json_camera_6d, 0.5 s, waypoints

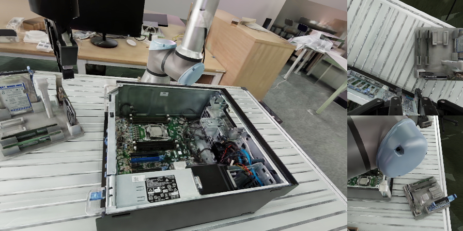R -239 -101 396, -24 74 63, -60 -63 50, 22. Camera 506, 23 -74 -63
{"arm": {"position": [-0.239, -0.101, 0.396], "rotation": [-0.767, 0.257, -0.588, -0.595, -0.626, 0.503], "gripper": 0.022}}

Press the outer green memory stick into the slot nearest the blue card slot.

{"arm": {"position": [-0.396, 0.043, 0.495], "rotation": [-0.768, 0.258, -0.587, -0.595, -0.626, 0.503], "gripper": 0.023}}
